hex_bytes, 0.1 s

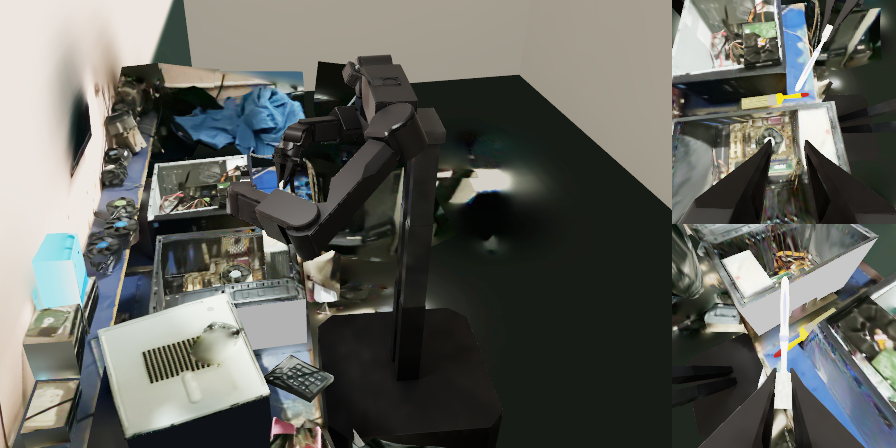R -175 1105 1839, -27 72 -64, -92 1 39, 15. L -252 1043 1589, -3 77 64, 100 0 5, 39. Base. Camera 1324, 0 56 83, 100 0 0

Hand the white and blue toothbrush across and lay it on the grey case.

9158658BC8EA80D711FFF8008008008008008009D5800800800
